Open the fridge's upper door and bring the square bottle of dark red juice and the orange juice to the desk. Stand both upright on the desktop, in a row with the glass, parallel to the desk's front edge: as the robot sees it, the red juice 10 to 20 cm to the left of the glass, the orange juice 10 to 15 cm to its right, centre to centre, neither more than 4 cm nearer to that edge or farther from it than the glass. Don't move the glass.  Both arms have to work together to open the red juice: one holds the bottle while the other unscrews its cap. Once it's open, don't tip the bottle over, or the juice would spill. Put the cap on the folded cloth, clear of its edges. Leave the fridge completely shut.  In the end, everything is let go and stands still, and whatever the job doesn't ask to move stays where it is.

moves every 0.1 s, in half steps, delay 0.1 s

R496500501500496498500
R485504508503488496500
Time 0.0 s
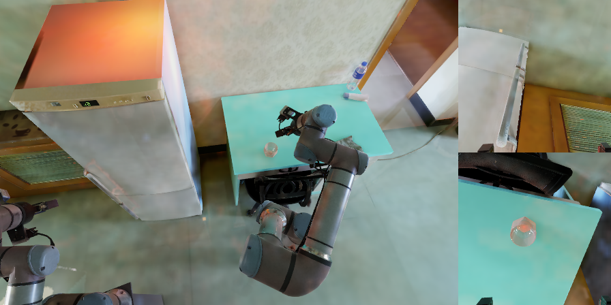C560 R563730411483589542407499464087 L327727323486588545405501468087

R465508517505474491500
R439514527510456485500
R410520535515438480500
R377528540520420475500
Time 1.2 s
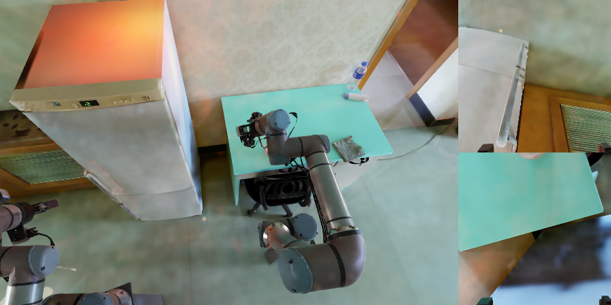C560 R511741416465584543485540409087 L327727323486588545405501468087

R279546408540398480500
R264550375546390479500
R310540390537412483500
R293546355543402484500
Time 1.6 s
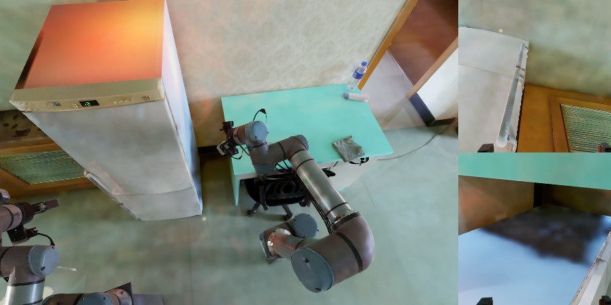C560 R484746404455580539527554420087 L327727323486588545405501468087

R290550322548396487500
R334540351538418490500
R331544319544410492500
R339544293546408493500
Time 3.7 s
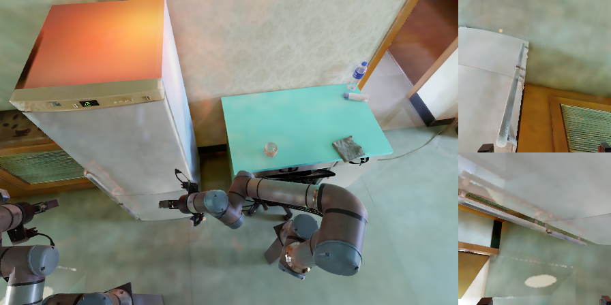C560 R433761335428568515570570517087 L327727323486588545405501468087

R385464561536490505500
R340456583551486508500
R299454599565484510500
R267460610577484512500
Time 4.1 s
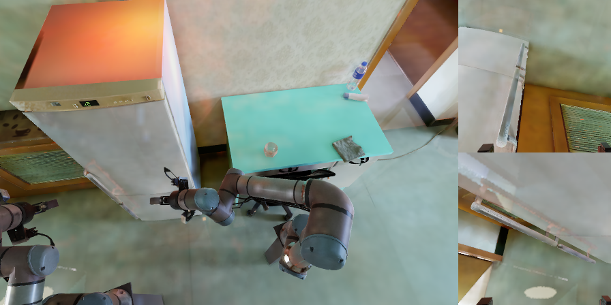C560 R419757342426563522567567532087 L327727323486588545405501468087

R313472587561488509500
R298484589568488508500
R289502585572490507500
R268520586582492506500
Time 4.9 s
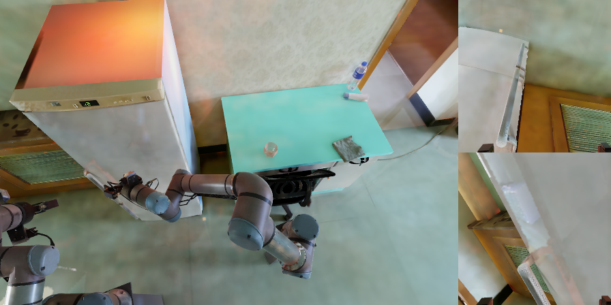C560 R368758363420537547559538571087 L327727323486588545405501468087

R363624526577510502500
R397628513567512500500
R428622505555512498500
R454606499545512499500
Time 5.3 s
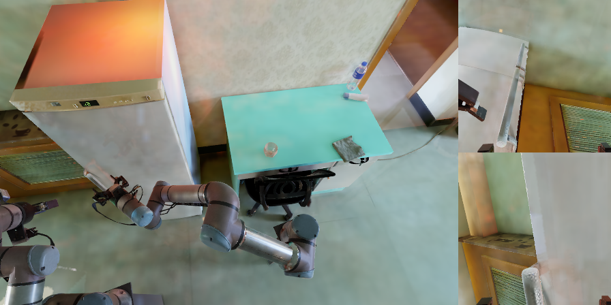C560 R349772366421519559561513578087 L327727323486588545405501468087

R472580498531510499500
R484554498520506499500
R492530499510504500500
R496516501506502501500
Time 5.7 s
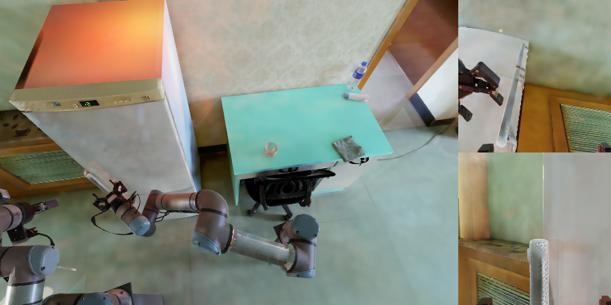C560 R345783366424510564564501576087 L327727323486588545405501468087

R498506502
hold
hold
hold
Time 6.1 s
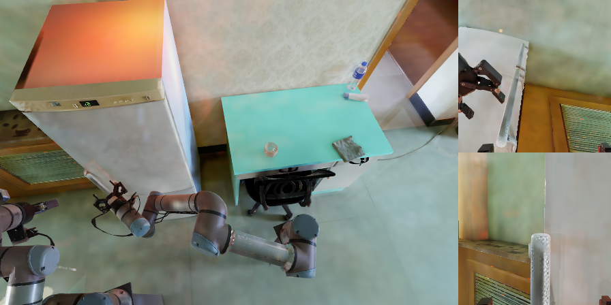C560 R344784366424509565565500576087 L327727323486588545405501468087

hold
hold
hold
R491504507500500500460
R482510513500500500460
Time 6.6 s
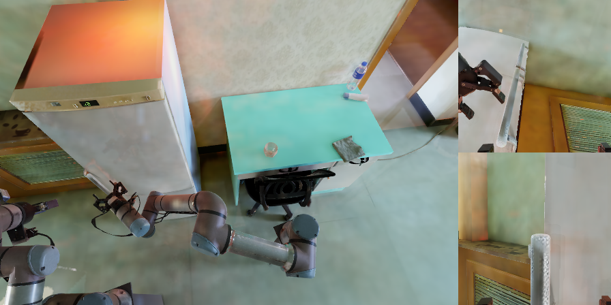C560 R344784366424508565565500576087 L327727323486588545405501468087

R473514518500500500460
R468518521
R468518523500500500470
R468514523500500498486
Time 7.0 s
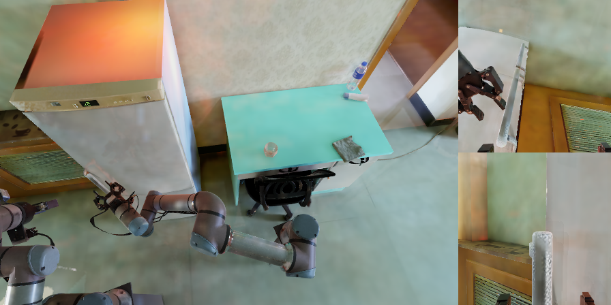C560 R341785368424508565565500576047 L327727323486588545405501468087

R470512524
R472508522
R475506520
R479504519
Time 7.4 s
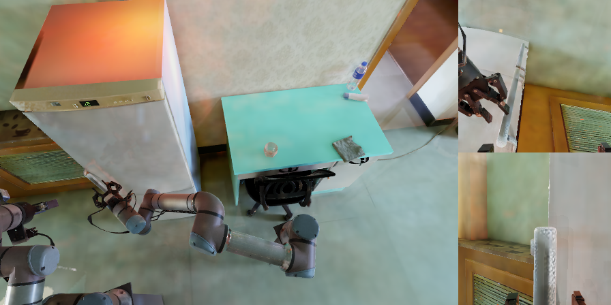C560 R338787370424509565565500576047 L327727323486588545405501468087

R481504519
R483504518
R483504516
R486502514
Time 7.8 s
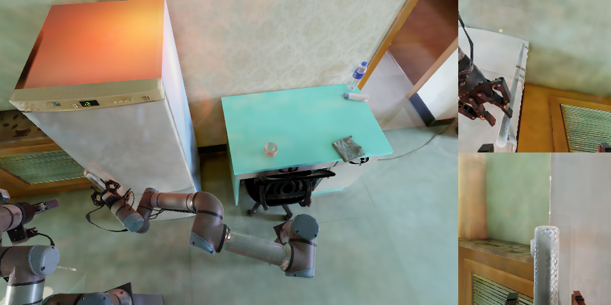C560 R335787372424509565565500576047 L327727323486588545405501468087

R486502512
R488502512
R488502510
R490502511
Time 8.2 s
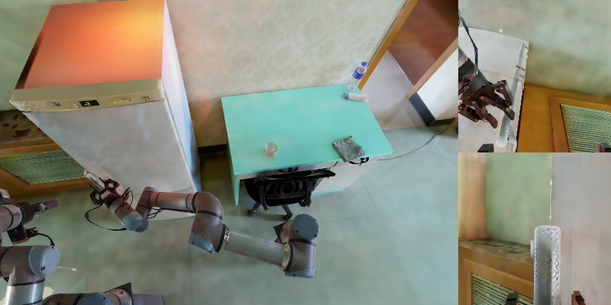C560 R334787374424509565565500576047 L327727323486588545405501468087

R491502509
R493502509
R493502507
R493502507
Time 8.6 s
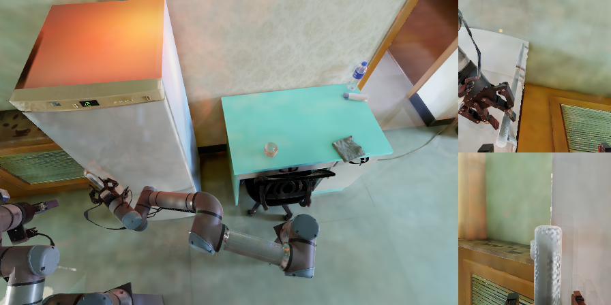C560 R333787375424509565565500576047 L327727323486588545405501468087

R493502507
R493502507
R495502507
R495502507
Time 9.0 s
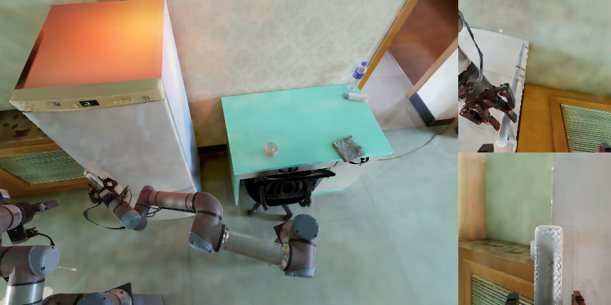C560 R332787375424509565565500576047 L327727323486588545405501468087

R495502507
R495502507
R493502507
R495502507
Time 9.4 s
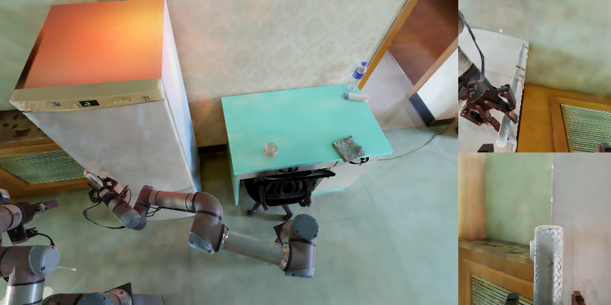C560 R331787376424509565565500576047 L327727323486588545405501468087

R495502505
R497502504
hold
hold
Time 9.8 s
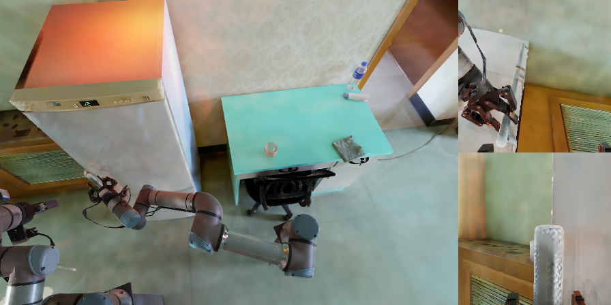C560 R331787377424509565565500576047 L327727323486588545405501468087

hold
R500500502500500500460
R500500502500500500460
R500500500500500500460
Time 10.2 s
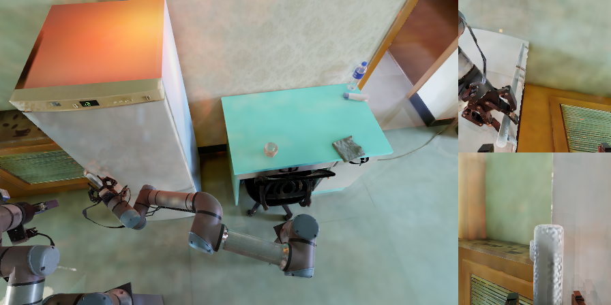C560 R331788377424509565565499576047 L327727323486588545405501468087

hold
R500500500500500500464
R503500496500500500476
R503500496500500500476
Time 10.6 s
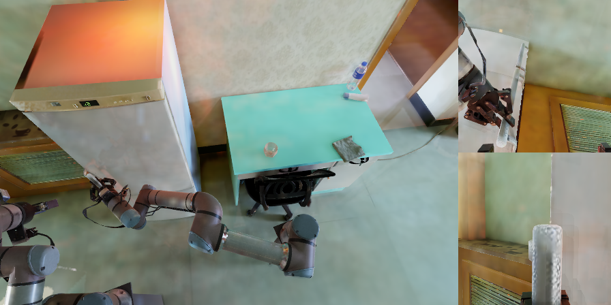C560 R331788377424509565565500576024 L327727323486588545405501468087

R503500496500500500476
R503500496
hold
hold
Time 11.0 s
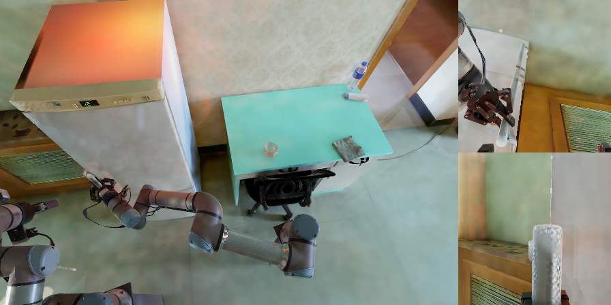C560 R331788377424509565565500576024 L327727323486588545405501468087

hold
R502500488 L494502497500494498500
R504498476498498500490 L491504493501488496500
R503498464 L485506490501482494500
R504496462 L485506490501482494500
R507496457498496500490 L483506489501484494500
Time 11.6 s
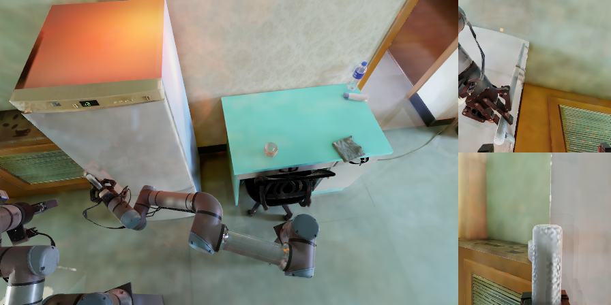C560 R331788375424509564565500576024 L326727323485588545407503464087

R507496453498494500490 L483504491501484494500
R508496447498492500490 L483504491501486496500
R511496443498492500490 L483504491501486496500
R511496443498492500490 L483504493501486496500
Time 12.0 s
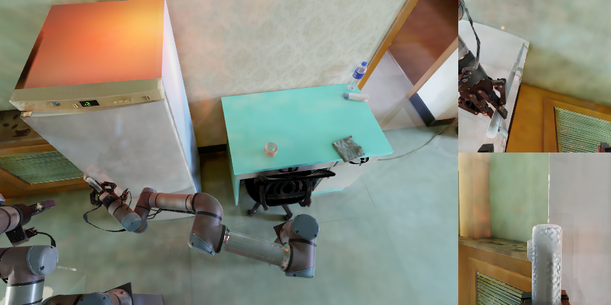C560 R332788370423510563563500577024 L324728322484588545410505458087

R511496441500492498490 L483504493501486496500
R511496441500492498490 L483504493501484496500
R511496441500492498490 L483504493501484496500
R510496451500492500490 L485504494501488496500
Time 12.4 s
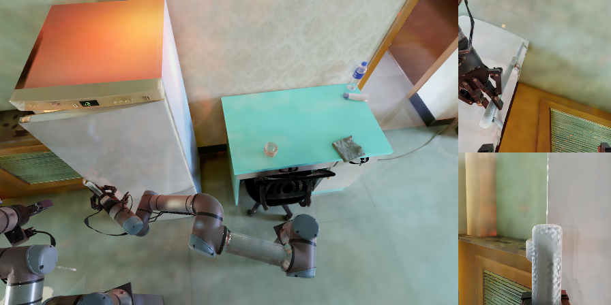C560 R334788366422510561562500579024 L323728321483588544412507453087

R512496449498492500490 L485504494501488496500
R514494449498492500490 L485504494501488496500
R516494448498492500490 L485504494503488496500
R520494446498492500490 L485504494503486496500
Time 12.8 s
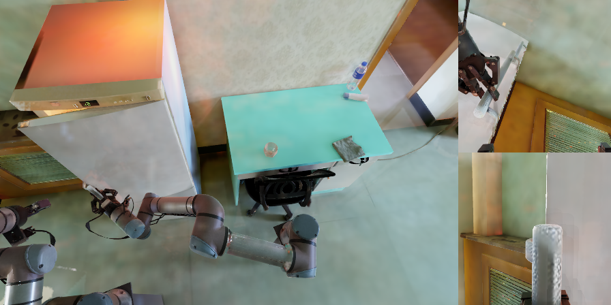C560 R336788360420511559560500580024 L321728320482588543415508448087

R522494447498492500490 L483504493503486496500
R524494447500492500490 L483502493501486496500
R524494449500492498490 L483502491501486496500
R524494449500494498490 L483502491501486496500
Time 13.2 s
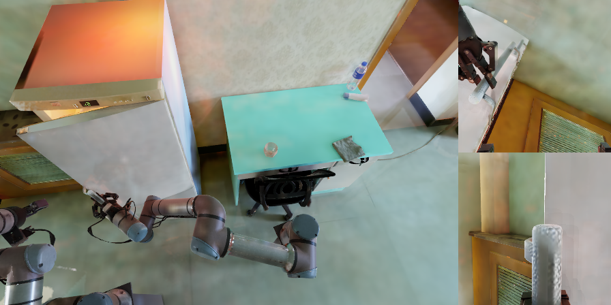C560 R338787355419512557557500582024 L319728319481588543418510444087

R518494460 L487502494501488496500
R520494463500496500490 L487502494501488496500
R522494461498496500490 L487502494501488496500
R524494459498494500490 L485502494501488496500
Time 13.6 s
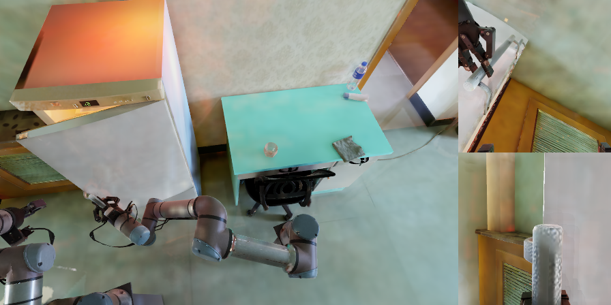C560 R341787350417512555555499583024 L317729318480588542421512439087

R527492458498494500490 L485502492503486496500
R527492458498494500490 L483500491503486496500
R529492458 L483500491503486496500
R529492458500494500490 L483502491503486496500
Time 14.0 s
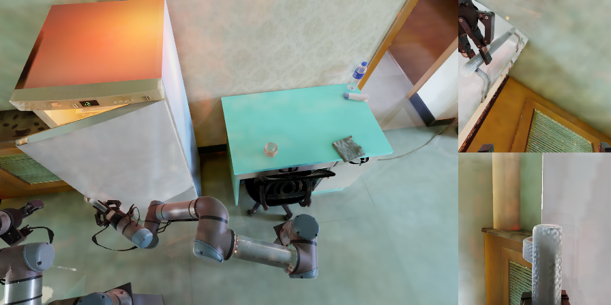C560 R344787344416513553553500585024 L315729317480588542425513435087

R529492458 L483504491501486496500
R524492465 L487504494501488496500
R525492467500496500490 L489504494501488496500
R525492467500496500490 L490502497501488496500
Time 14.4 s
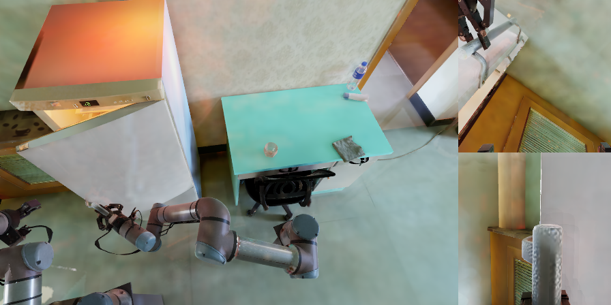C560 R347787340415514551551500586024 L314729316479589541429515431087

R530492464500494500490 L490502497503486496500
R532492462 L491502495503486496500
R532492462498494500490 L491502495503484494500
R534492463 L491502495503484494500
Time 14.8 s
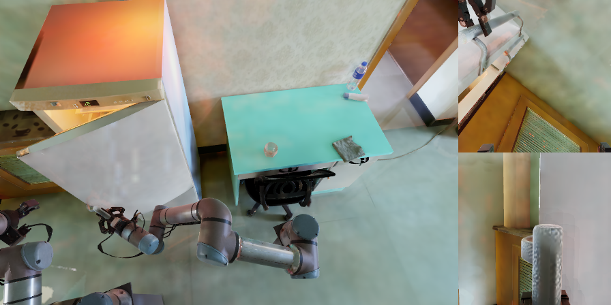C560 R350787336414514549549500587024 L313729316478589541432516428087

R534492463498494500490 L491502495503484494500
R534490463 L491502495503484494500
R527490472 L492502497503488496500
R529490472500496500490 L496502497503488496500
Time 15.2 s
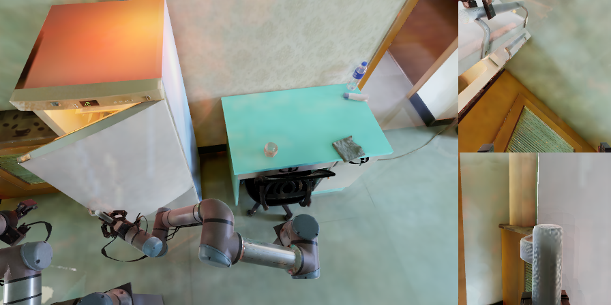C560 R354787331413515546547500588024 L312729315477589541438519424087

R531490472 L496502499503488496500
R533490471500496500490 L498502500503488494500
R535490469500496500490 L500500500503488494500
R537490469500494500490 L500500500503486492500
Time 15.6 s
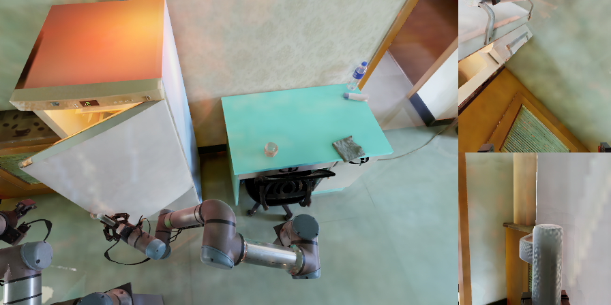C560 R357787327412516545545500589024 L311730315477588540442521421087

R537490469 L500500500503486492500
R539490470500494500490 L500500500503486492500
R539490470 L500500500503486494500
R532490477 L500500500503488494500
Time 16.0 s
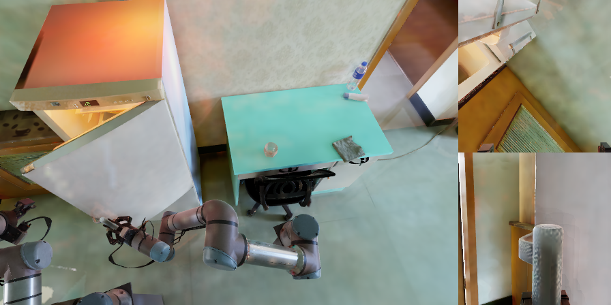C560 R361787323411516542543500590024 L311730315477589540448524418087

R532490477500496502490 L500500500503488494500
R534490477 L500500500503488494500
R536490475500496500490 L500500500503488494500
R538490473 L500500500503488494500
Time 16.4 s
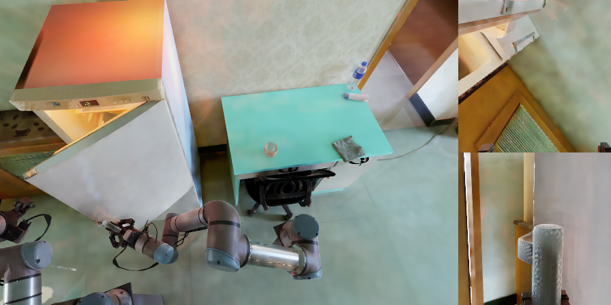C560 R365787319410517540541500591024 L311730315477589540452526416087

R540490474498496500490 L500500500503486494500
R540490474 L500500500503486494500
R541490472498496500490 L498500500503486494500
R541490472500496500490 L498500500503486494500
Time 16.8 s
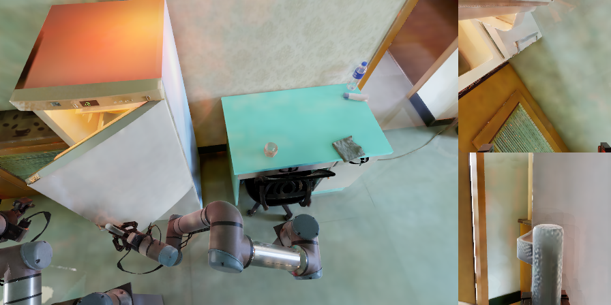C560 R369787316409518538539500592024 L311730315477589540458528414087

R532490479 L500498500503488494500
R534490479500496502490 L500498500503488494500
R534490479 L500498500503488494500
R538490477500496502490 L500500500503488494500
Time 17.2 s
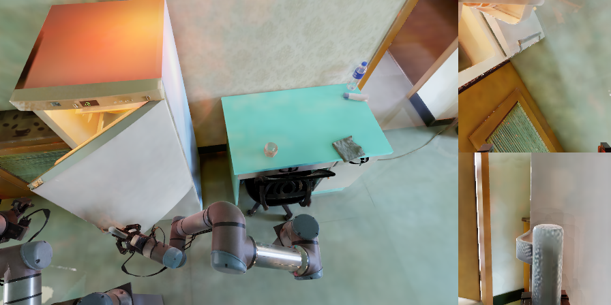C560 R373787313409518537537500593024 L311730315477589540463530412087

R540490476500494500490 L500500500503486494500
R542490474 L500500500505486495500
R544490474500494500490 L500500500505486495500
R544490474 L500500500505486495500
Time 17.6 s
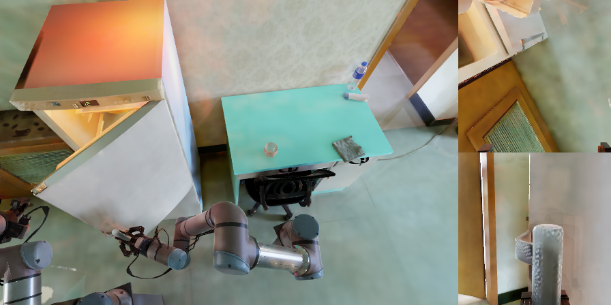C560 R378787310408519534535500594024 L311730315477589540469532411087

R544490474500494500490 L500500500503486492500
R535490481 L498500502503490494500
R535490481 L498500502503488494500
R537490481500496500490 L498500502503488494500
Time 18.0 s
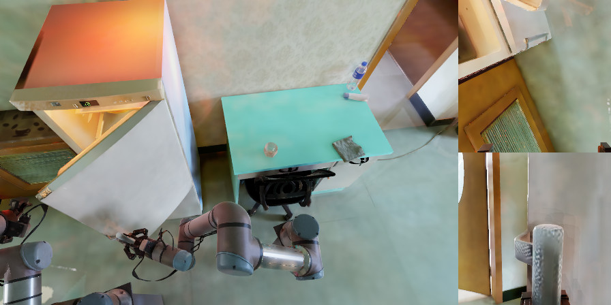C560 R382787307407519532532499595024 L311730315477589540474534410087

R540490480 L500498502503488494500
R543490480498496500490 L500498500503486494500
R546490479498494502490 L500498500503486494500
R546490479 L500500500503486494500
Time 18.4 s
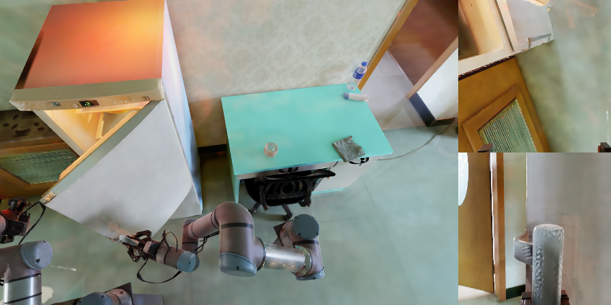C560 R387787304407520530531499595024 L311730315477589540480536409087

R546490479500494502490 L500500500505486495500
R546490479 L500500500505486495500
R537490483 L500500500503488494500
R537490485500496500490 L500500500503488494500
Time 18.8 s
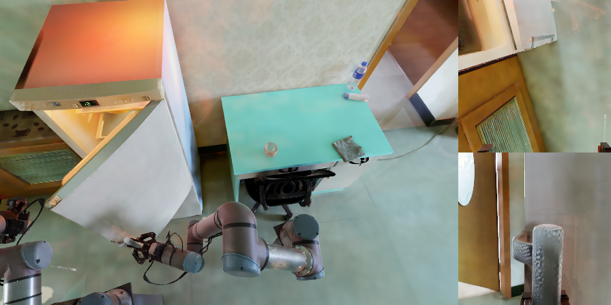C560 R392787302406520528529500596024 L311730315477589540485538409087

R539490486 L500500500503488494500
R543490484500494500490 L500500500503488494500
R545490485 L500500500503488494500
R547490483500494500490 L500500500503486494500
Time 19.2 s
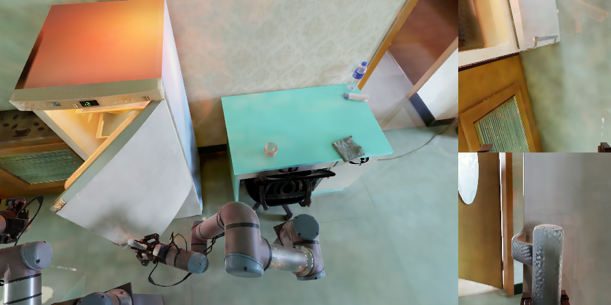C560 R397787300406521526526500596024 L311730315477589540491539408087

R549490483 L500500500503486492500
R549490483500494500490 L500500500503486492500
R549490483 L500500500503486492500
R538490488 L500500500503488494500
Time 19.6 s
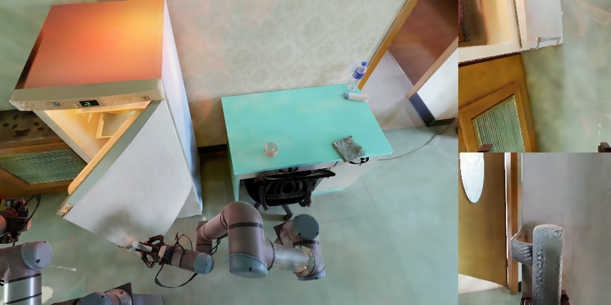C560 R402787298405521524524500597024 L311730315477589540497540409087

R538490490500496502490 L500500500503488494500
R540490490500496502490 L500500500503488494500
R544490489500494500490 L500500500503488494500
R546490489 L500500500505488495500
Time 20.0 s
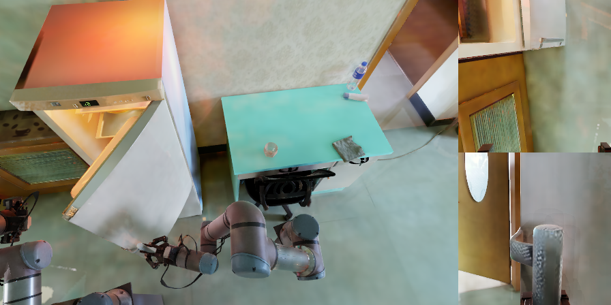C560 R407787296405522522522500598024 L311730315477589540503542409087

R548490489500494500490 L500500500505486495500
R548490489 L498500502505486495500
R550490489498494502490 L498500500503486494500
R550490489 L498500500503486494500
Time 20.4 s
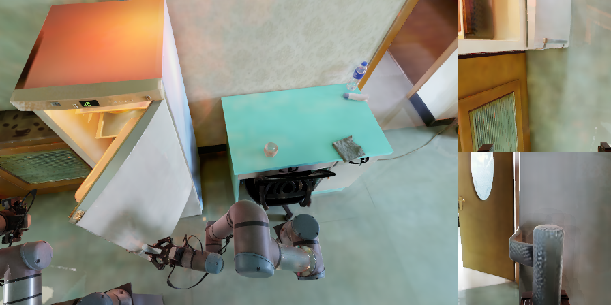C560 R412787295405523520520499598024 L311730315477589540509543410087

R540490492 L500500500503488494500
R540490492500496500490 L500500500503488494500
R541490494500496500490 L500500500503488494500
R544490492500494500490 L500500500503488494500
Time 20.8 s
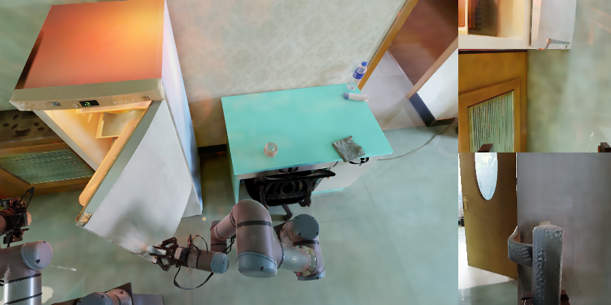C560 R417787293404523517518500598023 L311730315477589540515544411087

R548492493500494500490 L500500500503486494500
R550492493500494500490 L500500500503486494500
R550492493 L500500500503486494500
R550492493500494502490 L500500500503486494500
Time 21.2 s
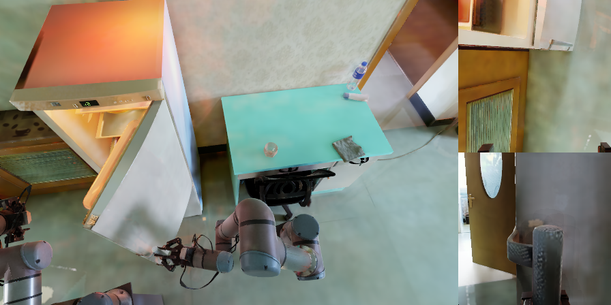C560 R423787293404524515515500599024 L311730315477589540521545413087

R550492493500494502490 L500500500503486492500
R539492496 L500500500503490494500
R541492496500494500490 L500500500503488494500
R541492498 L500498502503488494500
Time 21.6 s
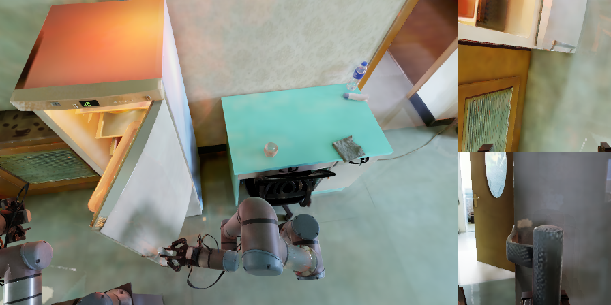C560 R428787292404524513513500599024 L311730315477589540526545415087

R545492497500494500490 L500498502505488495500
R549492497 L500498502505486495500
R551492500500494500490 L500498502505486495500
R551492500 L500500500505486495500
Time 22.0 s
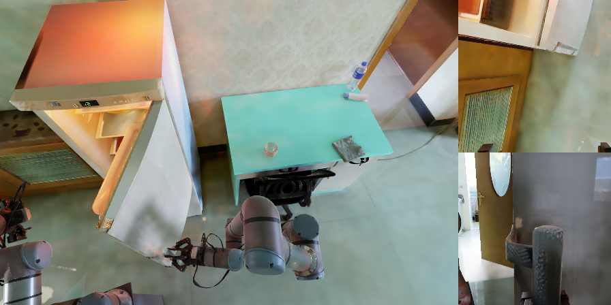C560 R433787292404525511511500599024 L311730315477589540531546417087

R551492500500494500490 L498500500503486494500
R551492500 L498502500503486494500
R540492500 L500500500503488494500
R538492500500496502490 L500500500503490494500
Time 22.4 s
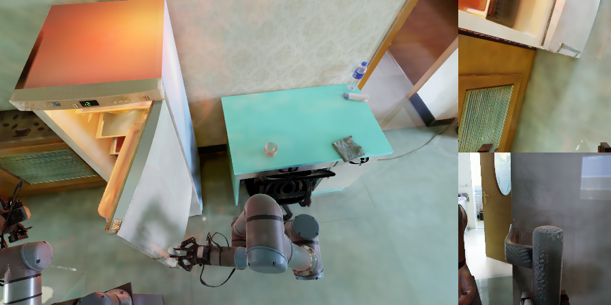C560 R440787292404525508509500600024 L311729315477589540538546420087

R536492501 L500500500503490494500
R534492501500496502490 L500500500503490494500
R534492501 L500500500503490496500
R532492503500496500490 L500500500503490496500
